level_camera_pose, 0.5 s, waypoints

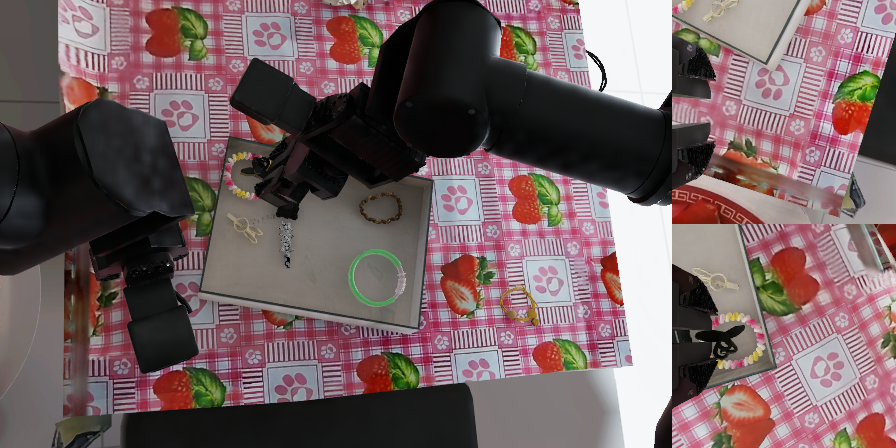R 108 788 248, -28 95 11, 39 0 92, 11. L -41 753 128, 0 100 0, -94 0 -33, 22. Camera 858, 23 95 23, 97 -23 0
R527697312472595511539500592011 L490688282500600500406500467022

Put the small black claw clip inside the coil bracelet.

R526697313472595512539500592000 L490688282500600500406500467020
